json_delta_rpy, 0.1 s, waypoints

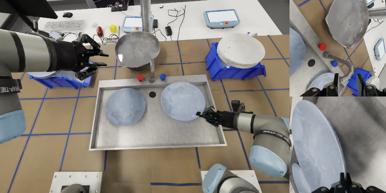R 386 -268 76, 39 62 -68, -52 -46 -72, 5. L 514 147 380, 53 -47 -71, 61 -38 70, 31. Camera 227 -10 687, 41 4 -91, -2 -100 -6

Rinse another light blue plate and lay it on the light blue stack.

{"right": {"position": {"x": 0.9, "y": -0.7, "z": 4.7}, "rotation": {"roll": -0.1, "pitch": -0.2, "yaw": -0.1}, "grip": 0.00}, "left": {"position": {"x": 0.1, "y": 0.1, "z": 0.6}, "rotation": {"roll": -0.4, "pitch": -0.2, "yaw": 0.2}}}
